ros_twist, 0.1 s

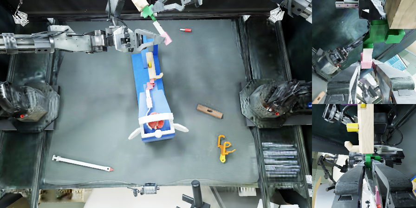R 150 -26 397, -14 94 -30, 58 -17 -80, 8. L 103 -43 336, -5 -97 22, -56 21 80, 17. Camera -198 -18 812, 25 -1 -97, -2 -100 1

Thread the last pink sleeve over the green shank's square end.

right_twist: {linear: {x: 0.000, y: 0.000, z: 0.000}, angular: {x: 0.00, y: 0.00, z: 0.00}}
right_gripper: {position: 0.000}
left_twist: {linear: {x: 0.022, y: 0.022, z: 0.014}, angular: {x: -0.07, y: -0.03, z: -0.05}}
left_gripper: {position: 0.000}
